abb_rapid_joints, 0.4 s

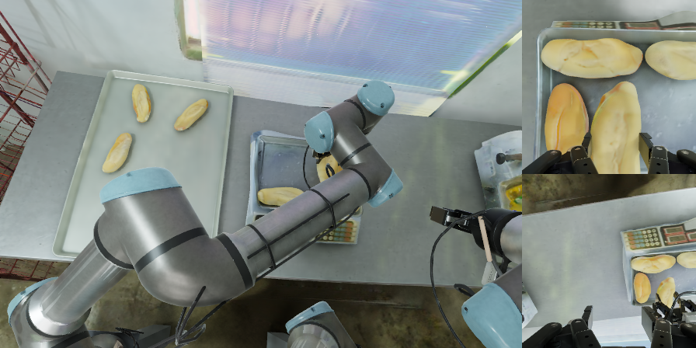R joints 37 -126 112 -95 -71 -42, 359 -419 419, 45 -7 -89, 13 99 -1, 61. L joints 37 -45 50 -95 -90 -55, 577 -254 174, 0 0 -100, -2 100 0, 58. Camera 165 26 972, 40 -9 -91, 6 -99 13
T_ROB_R: MoveAbsJ [36.9,-126.4,111.5,-95.3,-71.3,-42.4], vmax, fine, tool0;
T_ROB_R: g_MoveTo 60.8;
T_ROB_L: MoveAbsJ [36.6,-44.5,49.8,-95.1,-90.2,-54.6], vmax, fine, tool0;
T_ROB_L: g_MoveTo 58.0;

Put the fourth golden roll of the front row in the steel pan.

T_ROB_R: g_MoveTo 61.0;
T_ROB_L: MoveAbsJ [36.6,-44.1,52.3,-98.1,-90.2,-54.6], vmax, fine, tool0;
T_ROB_L: g_MoveTo 57.5;
